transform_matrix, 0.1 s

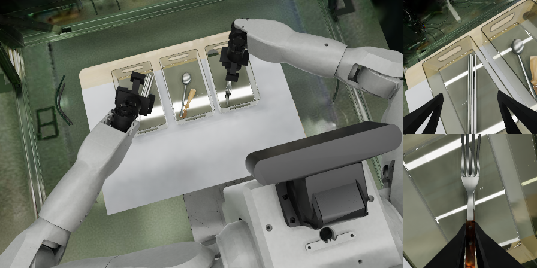R 560 -80 56, -19 8 -98, 41 91 0, 13. L 526 276 146, 62 -19 -76, -47 -87 -17, 79. Camera 144 148 1124, 19 -5 -98, -26 -97 0
right matrix: -0.894 0.408 -0.188 0.560 0.399 0.913 0.081 -0.080 0.205 -0.002 -0.979 0.056; gripper: 0.013
left matrix: 0.627 -0.466 0.624 0.526 -0.461 -0.868 -0.186 0.276 0.628 -0.171 -0.759 0.146; gripper: 0.079

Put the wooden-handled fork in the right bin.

right matrix: -0.897 0.400 -0.188 0.561 0.391 0.917 0.082 -0.079 0.205 0.000 -0.979 0.048; gripper: 0.000
left matrix: 0.626 -0.467 0.625 0.526 -0.461 -0.868 -0.187 0.276 0.629 -0.171 -0.758 0.146; gripper: 0.080
